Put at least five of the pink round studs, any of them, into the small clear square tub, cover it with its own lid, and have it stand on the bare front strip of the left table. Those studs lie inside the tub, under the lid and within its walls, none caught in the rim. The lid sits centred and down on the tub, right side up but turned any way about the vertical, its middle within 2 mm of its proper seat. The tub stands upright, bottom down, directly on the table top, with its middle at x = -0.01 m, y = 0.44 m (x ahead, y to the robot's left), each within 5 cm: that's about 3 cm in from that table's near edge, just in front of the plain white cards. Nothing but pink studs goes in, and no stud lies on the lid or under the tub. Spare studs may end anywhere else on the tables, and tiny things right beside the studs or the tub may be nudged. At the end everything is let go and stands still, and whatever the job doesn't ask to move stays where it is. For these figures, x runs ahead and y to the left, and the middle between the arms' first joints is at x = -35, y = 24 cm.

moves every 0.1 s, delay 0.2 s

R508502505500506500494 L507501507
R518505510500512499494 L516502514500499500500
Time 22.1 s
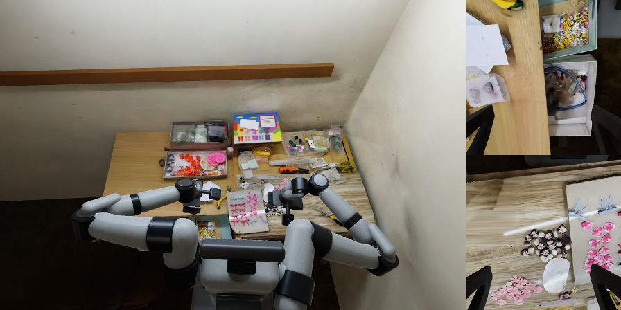C557 R549771364497600499400497503089e608713302 L459770366500600501498501400089e404685316

R531510517499523499484e508474495 L534505527500498499492
R540514520498529499488e508469495 L547505540500497499492
R550514524499531496483 L556506546500498499489e542527557
R547512525500531497489 L560506546500498499494e549522553
R544514522498532499482 L560503547501497499491
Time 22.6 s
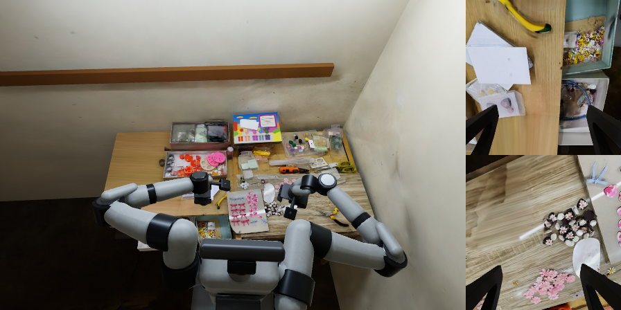C557 R563774373497600501408497540065e610707300 L473774380499600499505499400078e415694331

R544514523499532499489 L560503545500497498494
R544513524500531499483 L559503547501498499490
R541512524499531499489 L559503547501497499493
R540512524499531499482 L558502543500498499491
R539511524500530499489e493516509 L557502540500499498495
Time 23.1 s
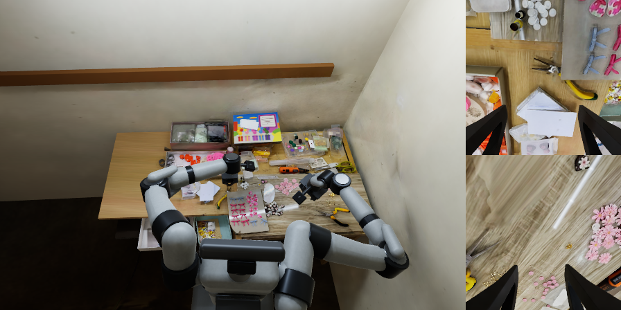C557 R585781385499600501444499583035e610708300 L498778404498600499515500401062e442702349

R530511518500523499490e494510510 L544506528501500499495
R522511513500516499500 L533511516500500499500
R510514508500508500500 L519519505
R504519502 L508523499
R501517499 L503518499
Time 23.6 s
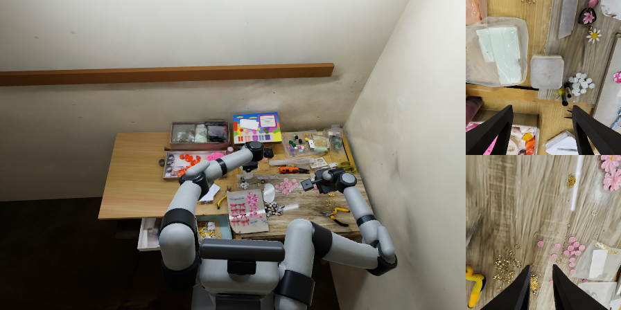C557 R598788393499600501476498597020e607716303 L515782418499600500518500402054e467705354

R501511499e499500503 L502512500
R501505500e500496503 L505504501
R503500500 L506501501
R505498501 L504500501
R505498501 L503500501
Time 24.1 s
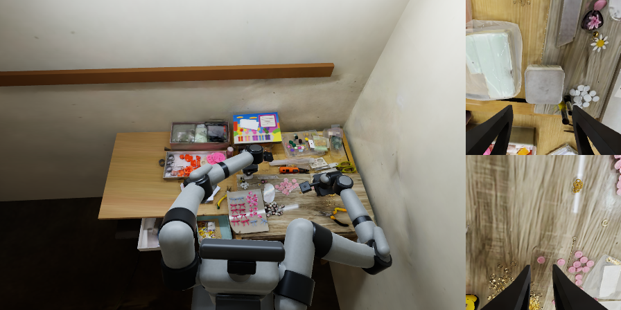C557 R597794392498600500476500597020e606719304 L515788417498600499518499402054e469708354

R504499500 L503500501
R504499500 L503500501
R503499500 L503500501
L502500500
hold
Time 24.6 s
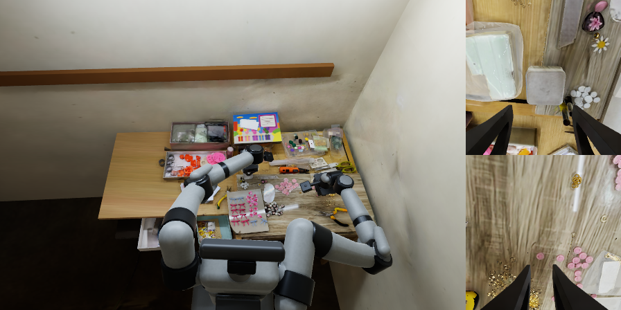C557 R598793392499600500477500597020e606718304 L516788417499600499517499402054e469708354

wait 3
R500503500500501500500 L501502500
R501506500500503500500 L501505499500501500500
R501507500500504500500 L501506499
R500507500500505500500 L500506499500501500500
R500507500500505500500 L500505499
R500507500500505500500 L500505499500501500500
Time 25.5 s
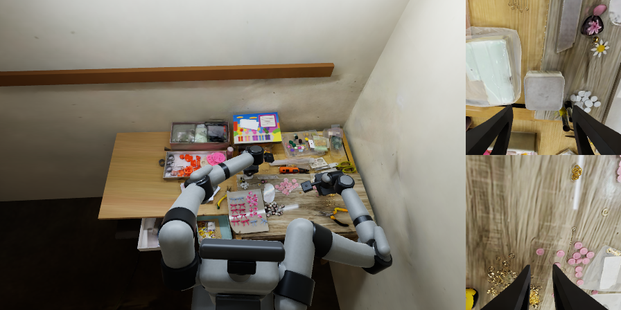C557 R599793393500600501479499598020e606719304 L516790417499600499516500401054e470709353

R499508500500504500500 L499505499
R499508499500503501500 L499506500
R499508499500503501500e499500502 L499506500
R499508499499503500500e499500503 L499506499
R499506499 L501503499
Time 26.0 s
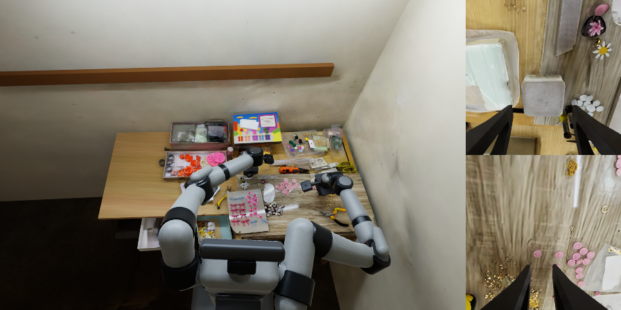C557 R599796393500600501482499598020e605720304 L516792417499600500515500401054e470710353

R501502503 L500503500
R501502503 L500504501
R499505501 L500505500
R499505501 L500504500
R499504501 L501502500
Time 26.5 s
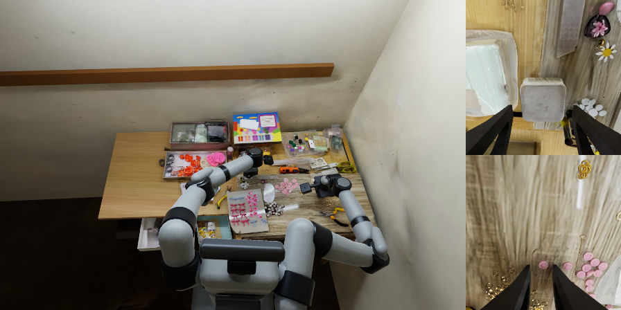C557 R599799392500600500483500599020e605720305 L516794417499600500515500401054e470711353

R499502501
R499502501
R498502501
R499501500
hold
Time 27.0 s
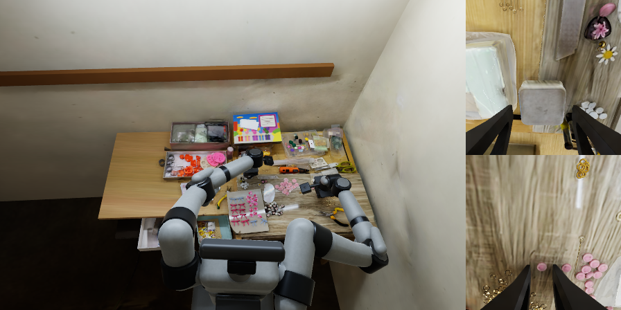C557 R599799392500600500483500599020e604721305 L516794417499600500515500401054e471711353

hold
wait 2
R499501500 L499502500
R498502500 L500504500
R498502500 L499505499
R498502500 L500505498
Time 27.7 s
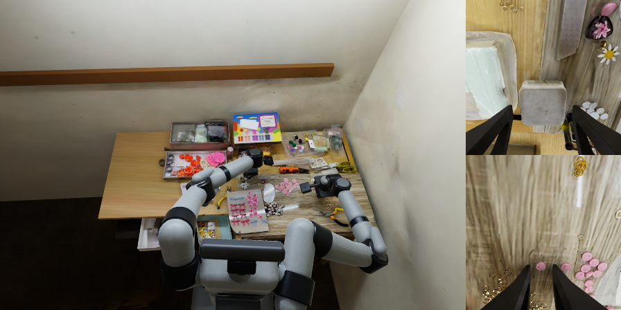C557 R599799393500600500485500599020e604721305 L516795417499600500515500401054e471712353

L500502499500501500495
L500501500500501500495
L499500500500500500490
L499500500500500500490
L499500500500500500490
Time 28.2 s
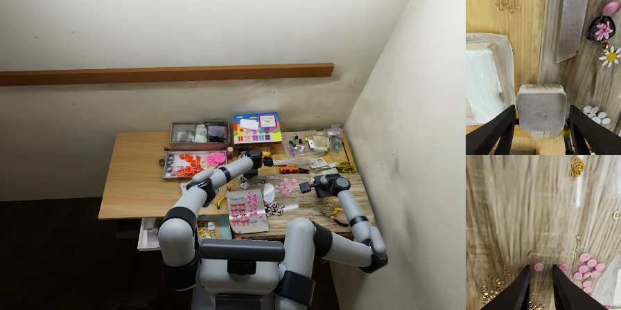C557 R599799393500600500485500599020e604721305 L516796417499600500514500401046e471712353

L499500499500500500490
L499500499500500500495
L500500500500500500495
L499501500500499500495
L499501499500500500505
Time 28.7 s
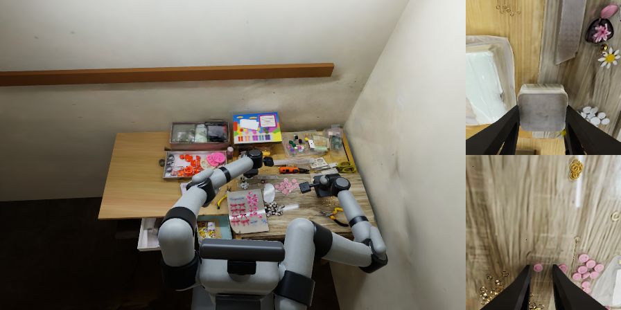C557 R599799393500600500484500599020e604721305 L517796417500600500514500401041e471712353

hold
hold
hold
hold
hold
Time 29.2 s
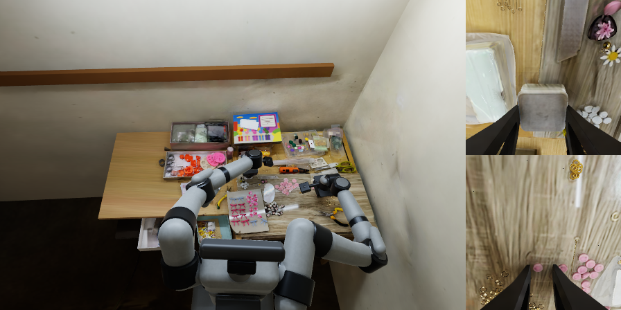C557 R599799393500600501485499599020e604721305 L516796417500600500514500401041e471713353

hold
hold
hold
R500500500
R500502500
R500502500
hold
R500502499
R500502499
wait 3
R500502499
R501502499
hold
R500502499
hold
R501502499
R500502499500500500480
R501502499500500500480
R500502499500500500493
R501501499500500500494
R501502499500500500494
R501502499
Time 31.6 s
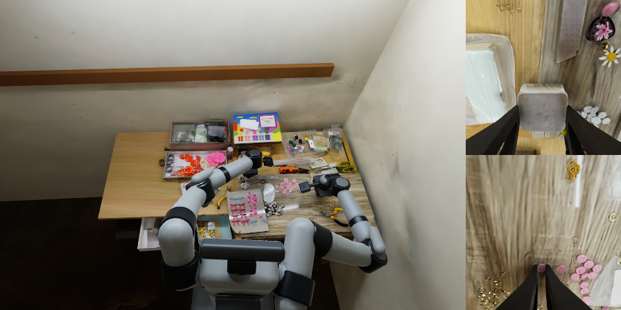C557 R598799394500600501485499599007e604721306 L516796417500600500514500401041e470712353

R501501499
R501501499
R501502499
R501502499
hold
R501501499
R501501499
R501501499
R501501499
R501502499
R501502499
R501502499
R501502499
R501502499 L500495500
R501501499 L500490500
R501502499 L499480500
R501502499 L498472499
R501501499 L495473475
R501501499 L490479449
R501502498 L475492440
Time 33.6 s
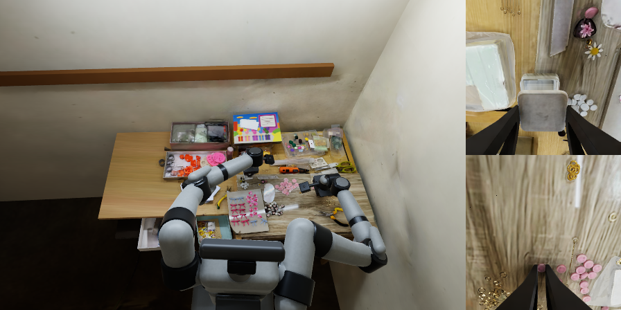C557 R598799394500600501485499599007e604721306 L517786412501600500515500401041e462710352

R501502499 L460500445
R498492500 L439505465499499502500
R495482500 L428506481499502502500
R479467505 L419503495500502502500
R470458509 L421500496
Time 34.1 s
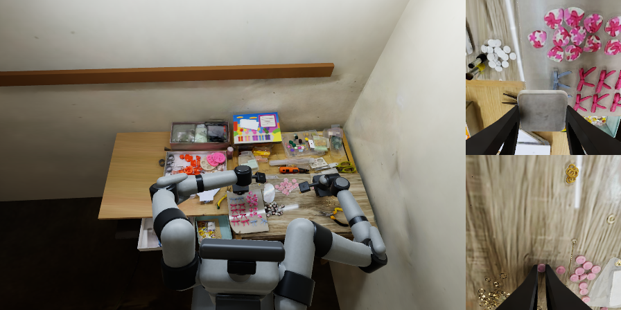C557 R596798394498600501484498599007e604721307 L498785388500600499511499401041e436709345

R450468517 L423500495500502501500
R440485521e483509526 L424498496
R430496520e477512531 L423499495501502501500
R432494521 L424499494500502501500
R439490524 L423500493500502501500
